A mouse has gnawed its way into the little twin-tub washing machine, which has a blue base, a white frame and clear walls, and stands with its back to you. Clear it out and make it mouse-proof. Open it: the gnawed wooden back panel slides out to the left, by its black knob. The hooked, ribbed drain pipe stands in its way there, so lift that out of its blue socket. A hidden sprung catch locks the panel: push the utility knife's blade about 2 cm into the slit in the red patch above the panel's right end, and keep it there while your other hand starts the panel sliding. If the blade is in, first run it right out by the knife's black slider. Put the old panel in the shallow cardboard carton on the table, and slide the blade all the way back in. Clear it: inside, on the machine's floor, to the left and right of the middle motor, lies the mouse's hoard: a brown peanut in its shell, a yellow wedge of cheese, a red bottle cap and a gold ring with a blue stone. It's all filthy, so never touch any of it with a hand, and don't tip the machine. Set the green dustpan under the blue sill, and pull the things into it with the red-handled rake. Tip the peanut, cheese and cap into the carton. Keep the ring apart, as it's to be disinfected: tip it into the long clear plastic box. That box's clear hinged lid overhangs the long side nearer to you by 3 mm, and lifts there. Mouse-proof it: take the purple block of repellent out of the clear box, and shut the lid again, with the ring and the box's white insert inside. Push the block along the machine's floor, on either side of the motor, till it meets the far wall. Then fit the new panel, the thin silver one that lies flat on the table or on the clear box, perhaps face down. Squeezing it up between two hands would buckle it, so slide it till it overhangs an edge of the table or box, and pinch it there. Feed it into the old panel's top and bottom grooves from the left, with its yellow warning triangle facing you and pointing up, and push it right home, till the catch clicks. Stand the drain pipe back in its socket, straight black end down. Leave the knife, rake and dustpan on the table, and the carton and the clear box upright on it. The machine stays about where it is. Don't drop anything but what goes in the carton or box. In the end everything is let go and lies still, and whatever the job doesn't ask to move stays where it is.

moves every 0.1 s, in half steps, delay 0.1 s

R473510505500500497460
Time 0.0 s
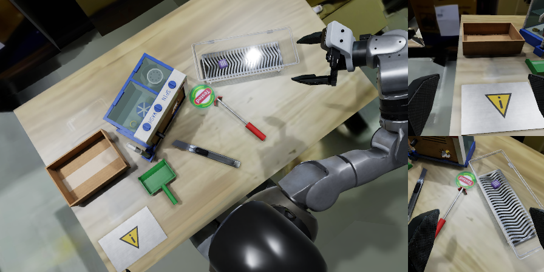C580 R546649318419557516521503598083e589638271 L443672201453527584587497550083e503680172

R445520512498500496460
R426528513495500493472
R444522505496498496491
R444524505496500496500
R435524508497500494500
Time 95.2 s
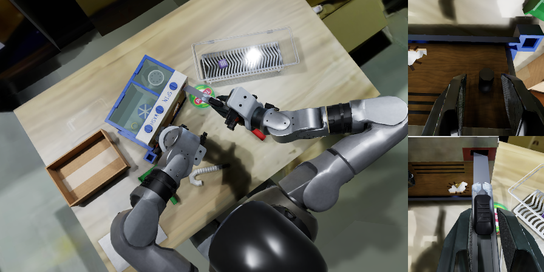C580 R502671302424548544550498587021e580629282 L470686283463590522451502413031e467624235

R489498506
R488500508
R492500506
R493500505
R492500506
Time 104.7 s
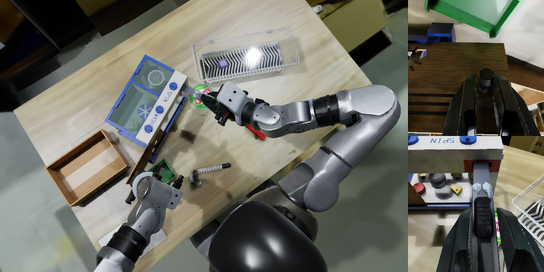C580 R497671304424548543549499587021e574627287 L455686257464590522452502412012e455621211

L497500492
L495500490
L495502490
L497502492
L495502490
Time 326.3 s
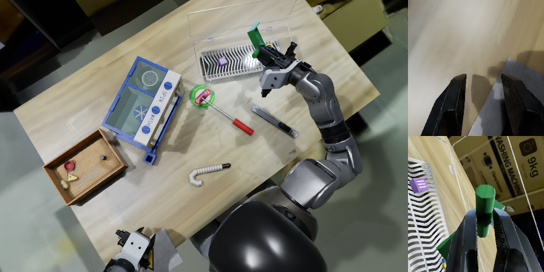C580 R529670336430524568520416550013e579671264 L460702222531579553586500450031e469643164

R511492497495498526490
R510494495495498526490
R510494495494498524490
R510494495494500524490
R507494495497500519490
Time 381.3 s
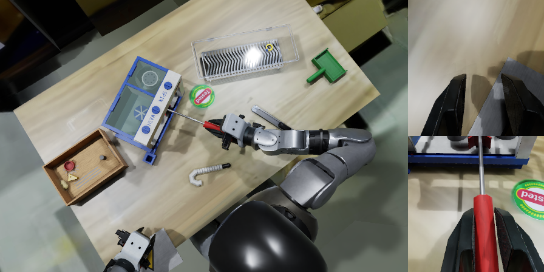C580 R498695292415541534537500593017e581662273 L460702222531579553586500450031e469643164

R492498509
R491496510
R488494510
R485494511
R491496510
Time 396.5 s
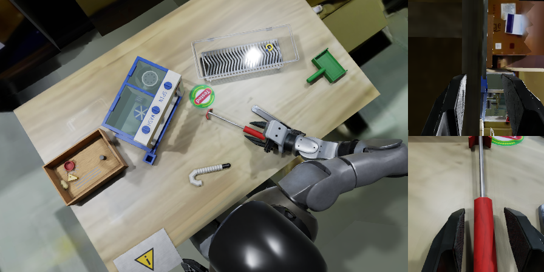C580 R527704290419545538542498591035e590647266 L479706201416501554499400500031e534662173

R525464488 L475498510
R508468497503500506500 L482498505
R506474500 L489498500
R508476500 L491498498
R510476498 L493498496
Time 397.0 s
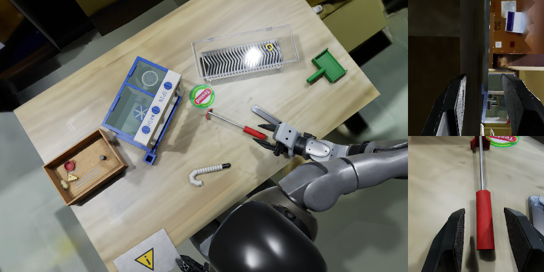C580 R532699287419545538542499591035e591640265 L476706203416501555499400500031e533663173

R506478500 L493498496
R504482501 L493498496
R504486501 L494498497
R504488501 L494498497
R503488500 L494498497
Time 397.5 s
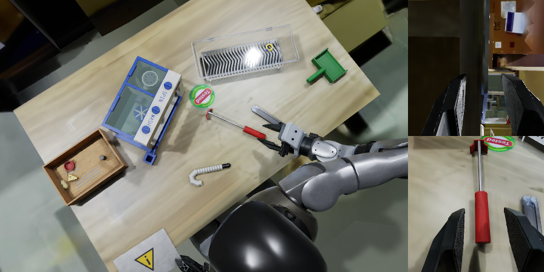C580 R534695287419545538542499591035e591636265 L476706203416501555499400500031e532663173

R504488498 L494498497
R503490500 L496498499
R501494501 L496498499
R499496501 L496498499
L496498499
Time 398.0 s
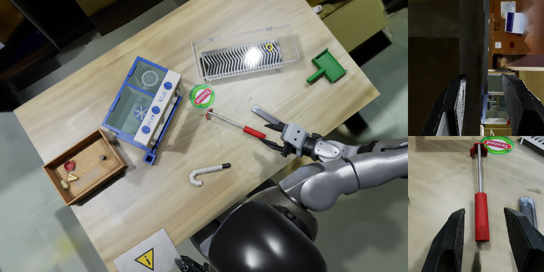C580 R535693286419545538542499591035e591634265 L476706203416501555499400500031e532663173

L496498499
L496498499
hold
hold
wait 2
L500500500500502500468
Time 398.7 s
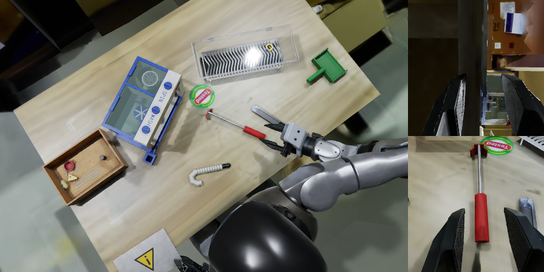C580 R535693287419544538542498591035e591634265 L475706202416500554500400500031e532663172

L500500500500502500468
L500500500500502500482
L501500499
hold
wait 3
R491498498500498503500 L497470500
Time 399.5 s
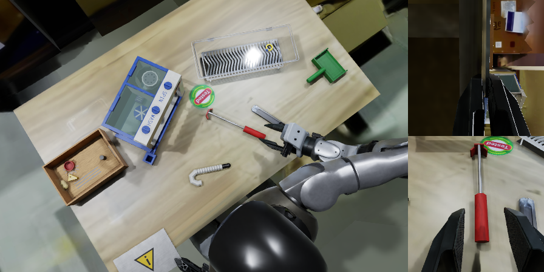C580 R535693287419544538542498591035e591634265 L475706202417501555500400501003e532663172

R481498497500496506500 L496440499
R483498498499496504500 L494444500
R483500495497496503500 L489452515495514512498
R480500495497496503500 L485458522487526520498
R474500495497494506500 L487462529480534525498
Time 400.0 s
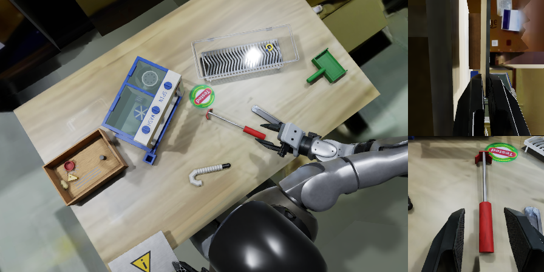C580 R532692286417541536539499592035e591635266 L474697203419499558503400502003e534657170

R473500494497494506500 L488470530478534526498
R476500494497494506500 L488476530480534528498
R474498493496496504500 L487478529480536528498
R473498494495496506500 L487480529479536529498
R473498494495494506500 L487480529477536528498e472508483
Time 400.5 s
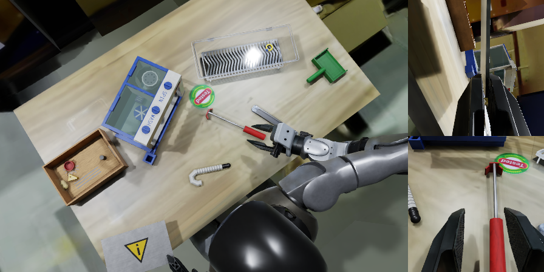C580 R526691285413537532535501594035e591638267 L471691209438495578524404512003e528657164

R474498495497494506500 L487480529478534526498e471508484
R474498495496496504500 L488482527478534526498
R472498495496496507500 L488484527478536526498
R472498495496496507500 L487484526480536528498
R474498495495496506500 L485484525480536528498
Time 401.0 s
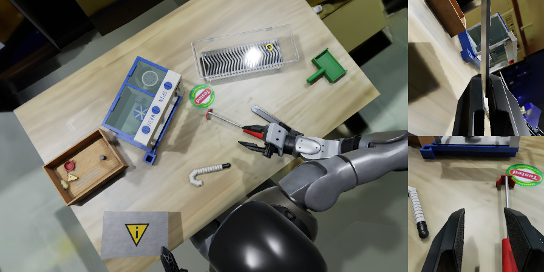C580 R519690284410533527530503595035e590641269 L469687215463498593545412517003e519658159

R474498495495496506500 L485486525480534528498
R473498497495496506500 L484486523478534526498
R472498495496494507500 L484488523478534526498
R473498494495494506500 L483488525478534526498
R473496494496496507500 L481490523480534528498
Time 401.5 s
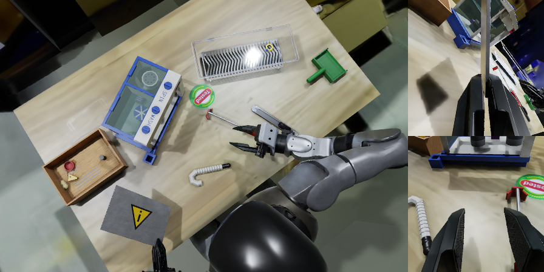C580 R513689284407529522525506597035e589645270 L466685220490509599564425513003e506657155

R473496494495496506500 L480490522480534528498
R472494495496494507500 L480490519480534528498
R472496495496494507500 L478490521481532526498
R472496495496496507500 L478490521481532526498
R472496495495496506500 L478490521481532526498
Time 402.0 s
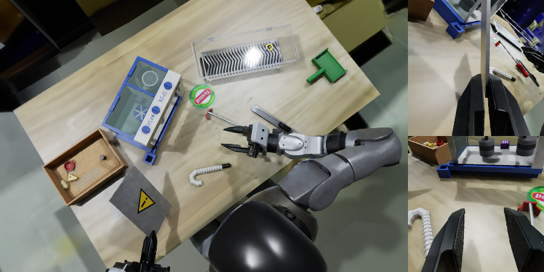C580 R507688283405524518520508598035e587650272 L464683226515524596579439503003e490654155

R473496494496494504500 L475488521480534528498
R470494494496494507500 L474488519481532529498
R470494494496494507500 L474490519481530529498
R472494495496494507500 L471490520480528531498
R473498497496494504500 L468488520479528532498
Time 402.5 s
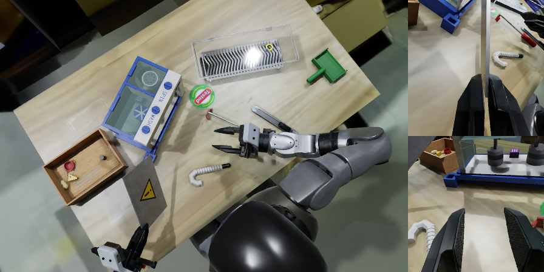C580 R501687281403520513516510598035e585655273 L460681231533543584588454489003e475648160

R473496497496494507500 L465488517479526535498
R473496497496494507500 L464488516479524535498
R473496497496494507500 L461488513479520538498
R470498497496494504500 L459490512477518536498e470482532
R473498497496496504500 L458492507477516536498
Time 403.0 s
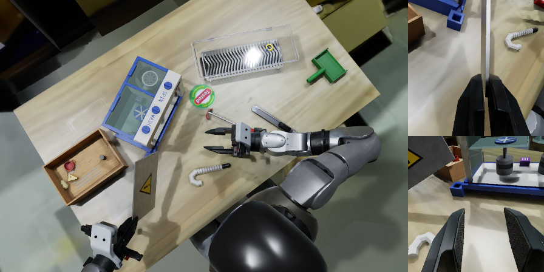C580 R496686280401515508510512599035e582659274 L455678235537564567593473474003e465640168

R476500497496496504500 L458494505479512535498
R483500498 L466500499483506528498
R483498498497496503500 L469496501486506527498
R483498498497496503500 L470490505488508527498
R482496499497496503500 L469488510490510526498
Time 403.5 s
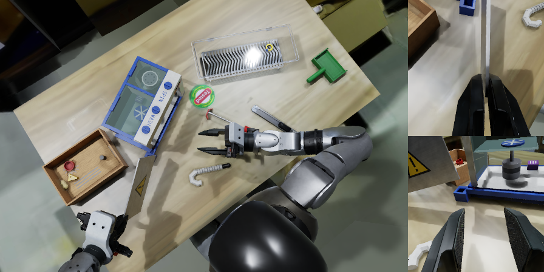C580 R492686280401513505507513599035e580663275 L450678236529579553594487467003e460640174

R486498501 L472490507491506522498
R487498499497498503500 L473492505492506520498
R484498499496498504500 L473492503491506522498
R484496499497496506500 L473492505492508523498
R484496499 L473490505492508523498
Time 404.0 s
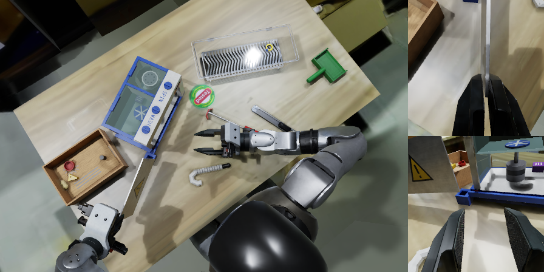C580 R489687279401511503505515599035e578665275 L447679236524587543592494461003e458640177

R489496500 L478488507495504517498
R492496500 L481486509501502514498
R493496502 L483486509503500511498
R493494502 L485482511506500511498
R494494500 L485480511507498510498
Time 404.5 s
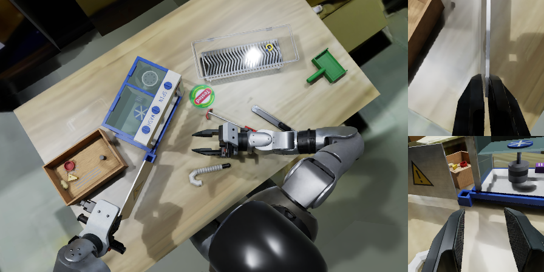C580 R488687279401511503504515599035e577666275 L446680235521591537591496458003e457641179

R494494500 L484480512507498510498
R494492500 L484480512507498510498
R494492500 L484478512507498510498
R493494502 L482478513507498510498
R494492500 L482478513507498510498
R494492500 L484478512507500510498
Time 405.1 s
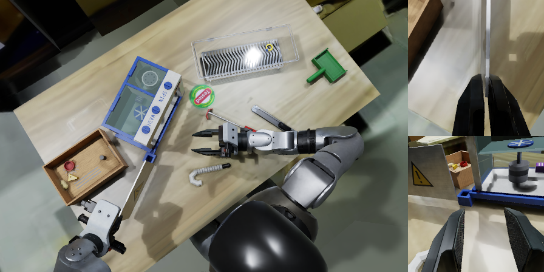C580 R488687279401511502504515599035e577666275 L446680235521591536591495458003e457641179

R496494502 L484480512507500510498
R494494500 L484480512507500510498
R494494500 L484480512507498510498
R494494500 L484480512507498510498
R496492502 L484480512507498510498
R494492503 L484480512507498510498
R496494502 L484480512507498510498
R496494502 L484480512507498510498
R496494502 L484480512507498510498
R496494502 L484478512507498510498
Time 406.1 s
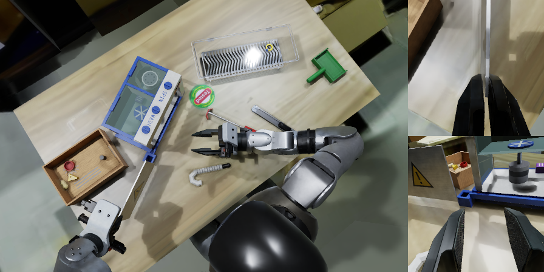C580 R488687279401511502504515599035e577666276 L446680235522591536591495458003e456641179

R496494502 L485482511506500508498
R497496500 L486484509506500508498
L489486509507500507498
L489486509507498507498
L489484509506498505498
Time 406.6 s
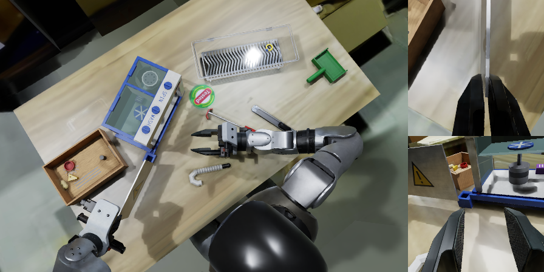C580 R487687279401510502504515599035e576666276 L446680236521591537590497457003e456641179

L489484509506500505498
L489484509506500505498
L490486507505500507498
L490486507505498507498
L490486507505498507498
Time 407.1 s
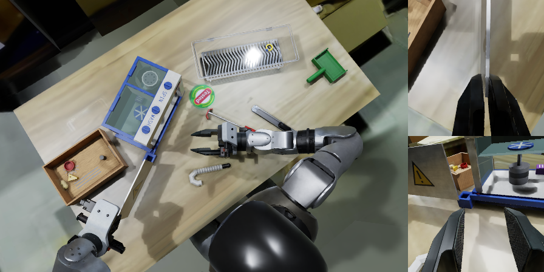C580 R487686279401510502504515599035e576666276 L446680236521590537590497457003e456641179

L489486506506498505498
L488486508506500505498
L488486508506500505498
L489484509505498507498
L490486507505498507498
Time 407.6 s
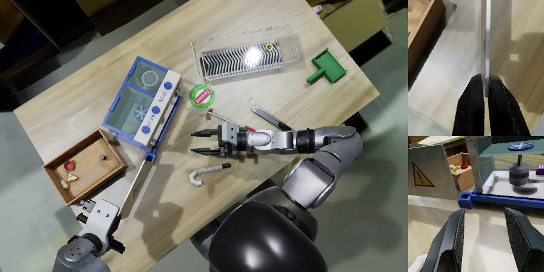C580 R487686279401510502504515599035e576666276 L446680236521590537590497457003e456641179

L490486507505498507498
L489488509506500505498
L489486509506500505498
L490486507506500505498
L490488507505498507498
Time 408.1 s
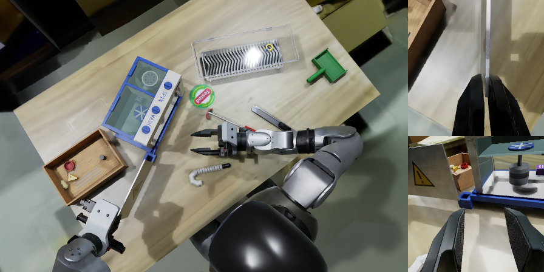C580 R487686279401510502504515599035e576666276 L446679236521590537590497457003e456640179

L490488507505498507498
L489486506506498505498
L489486509506498505498
L489486509506500505498
L489484509506500505498
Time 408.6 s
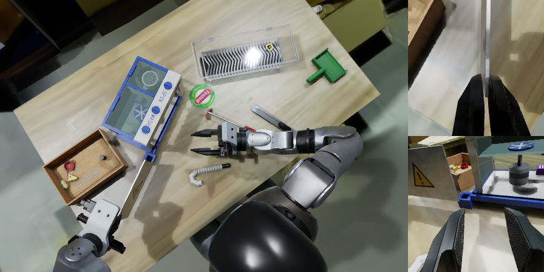C580 R487686279401510502504515599035e576666276 L446680236521591537590497458003e456641179

L490486507506500505498
L490486507505498507498
L492476509505498507498
L491468510503498506498
L491472513503500506498
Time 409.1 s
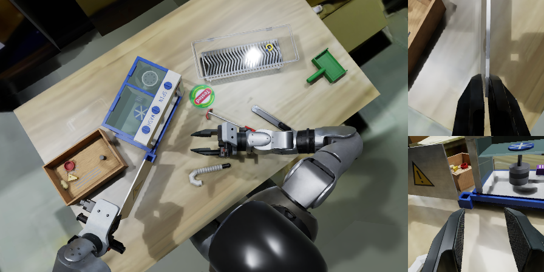C580 R487686279401510502504515599035e576666276 L446679236520591537591497458003e456640180

L489482515
L489490515
L488490516
L488490513502498504498
L488488510503498506498e497486506
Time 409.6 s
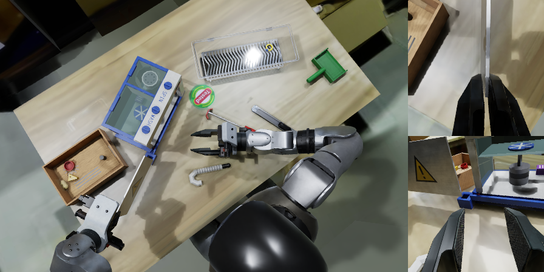C580 R487686279401510502504515599035e576666276 L446677238520591537590497457003e455640182

L488488508503496506498e499484501
L493490505
L493490507
L490486507504500504498
L490486507506500505498
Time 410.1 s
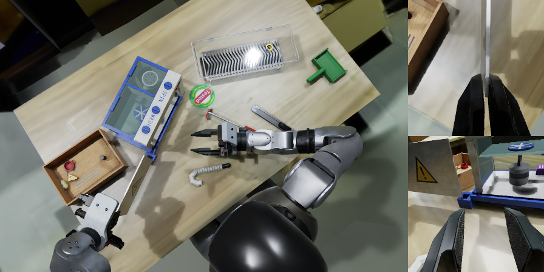C580 R487686279401510502504515599035e576666276 L445677238520591535591496458003e455639182

L490486507506500505498
L492486506506500505498
L490484507506500505498
L490486507506498505498
L492486509506498505498
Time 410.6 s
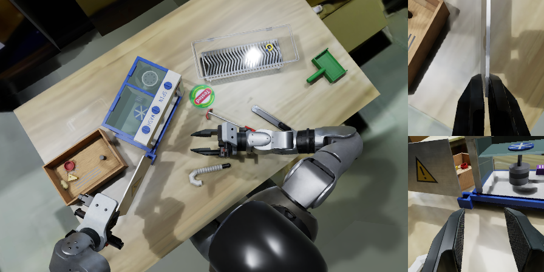C580 R487686279401510502504515599035e576666276 L445678238520591535590496457003e455639182

L492486509504500504498
L492484509504500504498
L492484509506500505498
L492488506506500505498
L492486509506500505498
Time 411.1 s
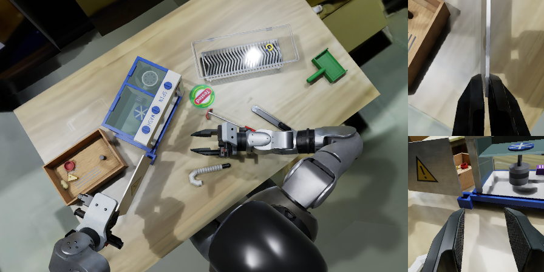C580 R487686279401510502504515599035e576666276 L445677238520591535591496458003e455639183

L490484507506498505498
L490484507506498505498
L492484509506498505498
L492484509506500505498
L492484509506500505498
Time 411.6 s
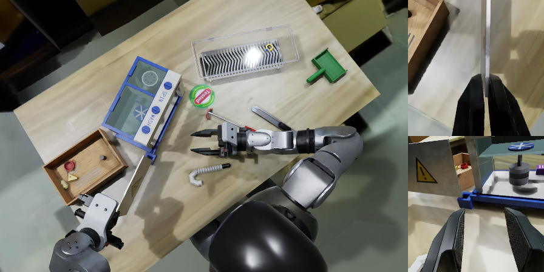C580 R487686279401510502504515599035e576666276 L445678238520591535591496458003e455639183

L492484509506500505498
L492484509506500505498
L489484509506500505498
L491484510506500505498
L491484510506500505498
L492486509506500505498
L492486509506500505498
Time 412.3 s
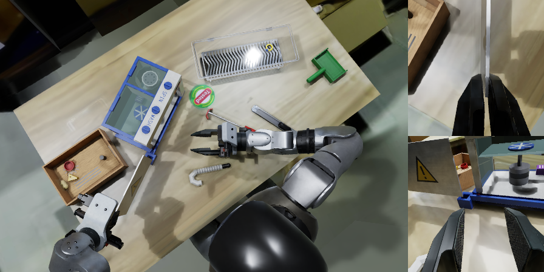C580 R487686279401510502504515599035e576666276 L445677238520591536591496458003e455639183

L492486509506500505498
L492486509506500505498
L492486509506500505498
L492486509506500505498
L493488507504500504498
L494492503
L496496502
L496496502
L496496502
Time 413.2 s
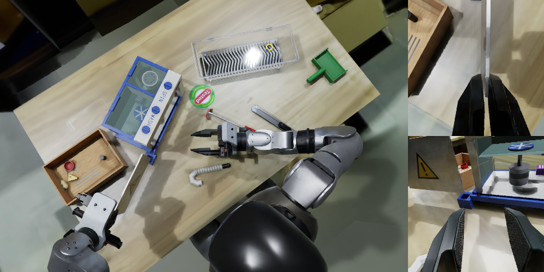C580 R487686279401510502504515599035e576666276 L445676239519591537590498457003e455639183

L496496502
hold
hold
hold
hold
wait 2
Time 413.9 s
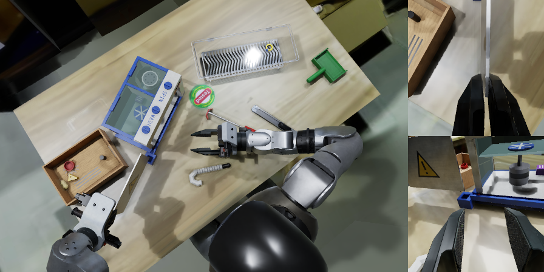C580 R487686279401510502504515599035e576666276 L444676239518591538591499458003e455639183

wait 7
L501504501
L502508504
L500510506501500501498
L500510503
L502508504
L505506507
L506506508501502499498
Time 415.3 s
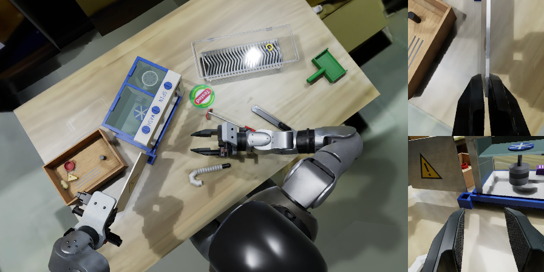C580 R487686279401510502504515599035e576666276 L444677240518591538591500458003e455639183

L503504506
L505504507
L506504508
L505504510e497492506
L503504506e499490504
